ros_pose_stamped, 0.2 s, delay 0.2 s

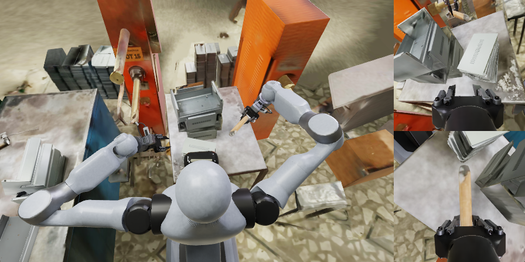R 558 -294 145, 11 32 -94, 68 67 31, 30. L 415 145 190, 43 -53 -73, -90 -17 -40, 44. Camera -183 21 1167, 56 -3 -83, -7 -100 -1
right_pose: {position: {x: 0.5576, y: -0.2939, z: 0.1452}, orientation: {x: -0.371, y: -0.912, z: -0.172, w: 0.010}}
right_gripper: {position: 0.0296}
left_pose: {position: {x: 0.4154, y: 0.1449, z: 0.1902}, orientation: {x: 0.673, y: -0.641, z: 0.365, w: 0.049}}
left_gripper: {position: 0.0439}

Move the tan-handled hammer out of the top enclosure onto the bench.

right_pose: {position: {x: 0.5589, y: -0.2913, z: 0.0956}, orientation: {x: -0.368, y: -0.913, z: -0.174, w: 0.012}}
right_gripper: {position: 0.0000}
left_pose: {position: {x: 0.4185, y: 0.1342, z: 0.1804}, orientation: {x: 0.651, y: -0.681, z: 0.331, w: 0.047}}
left_gripper: {position: 0.0431}
